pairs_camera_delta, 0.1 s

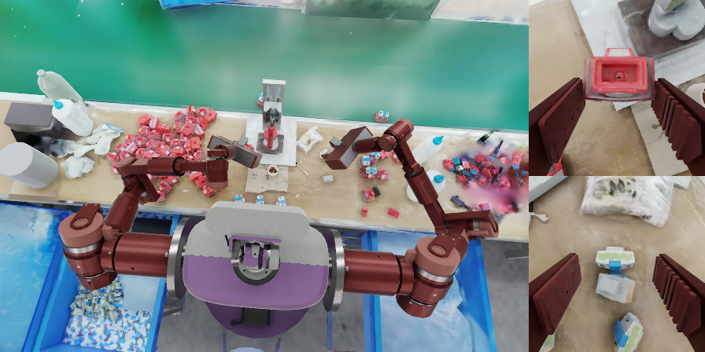R 246 -94 1189, -37 0 93, 64 -72 26, 52. L -71 -92 1139, 19 -10 98, 90 42 -13, 47. Camera 1148, 1 -32 -95

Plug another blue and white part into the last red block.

R: grip=-1 | L: position x=+87 y=+47 z=-6 rotation rx=+1.3 ry=+7.6 rz=+18.0 grip=-13
